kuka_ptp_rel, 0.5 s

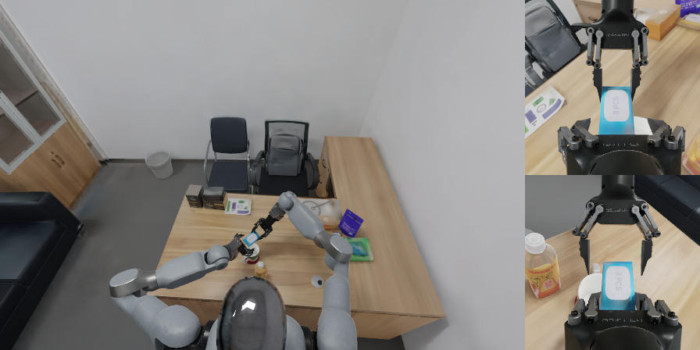R joints 6 77 -49 49 20 23 -81, 527 64 180, -31 60 -74, 68 68 26, 49. L joints 18 -29 45 -120 -66 40 -24, 498 90 177, 63 -37 -68, -68 -69 -25, 89. Camera -94 -28 1346, 68 5 -73, 6 -100 -1

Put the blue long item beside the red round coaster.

R: PTP_REL {A1 2.53, A2 -0.34, A3 -6.34, A4 0.27, A5 4.66, A6 0.76, A7 2.86}
R: GRIP(7.0)
L: PTP_REL {A1 -4.62, A2 0.60, A3 5.41, A4 0.25, A5 -1.81, A6 -2.62, A7 -0.77}
L: GRIP(19.1)
